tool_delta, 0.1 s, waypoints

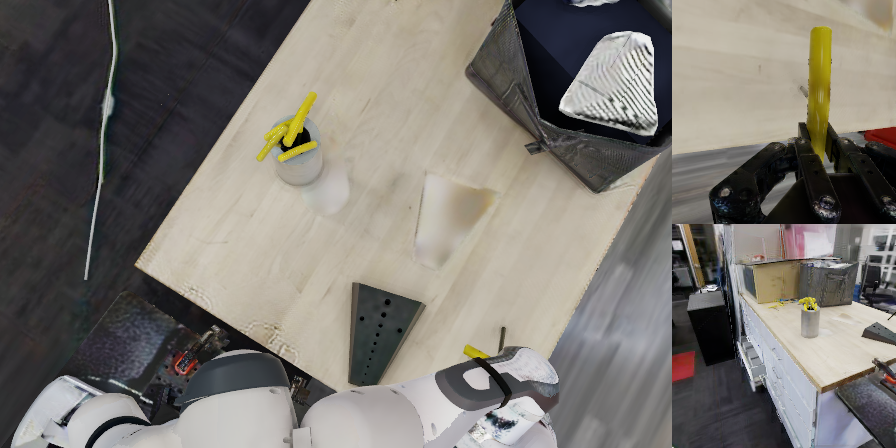R 306 1284 -4, 15 88 44, 37 -46 80, 19. Camera 1435, -1 98 20, 100 1 0

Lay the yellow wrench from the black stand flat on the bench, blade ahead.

R494421520517496499481
